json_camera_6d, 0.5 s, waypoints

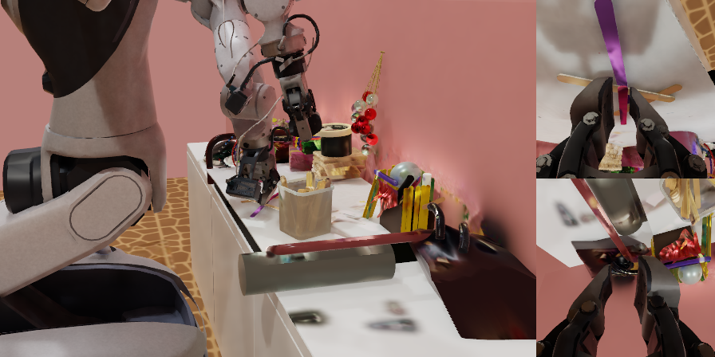R 69 -76 1098, 25 93 25, 12 -29 95, 20. L -13 48 1397, 10 86 50, -91 -12 40, 13. Camera 466, 0 -96 -29
{"right": {"position": [0.069, -0.076, 1.098], "rotation": [-0.959, 0.210, 0.188, 0.124, -0.286, 0.950], "gripper": 0.020}, "left": {"position": [-0.013, 0.048, 1.397], "rotation": [-0.400, 0.495, -0.772, -0.911, -0.118, 0.396], "gripper": 0.013}}

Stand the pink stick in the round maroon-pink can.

{"right": {"position": [0.068, -0.076, 1.098], "rotation": [-0.959, 0.210, 0.190, 0.125, -0.286, 0.950], "gripper": 0.021}, "left": {"position": [-0.012, 0.047, 1.398], "rotation": [-0.401, 0.498, -0.769, -0.910, -0.118, 0.398], "gripper": 0.000}}
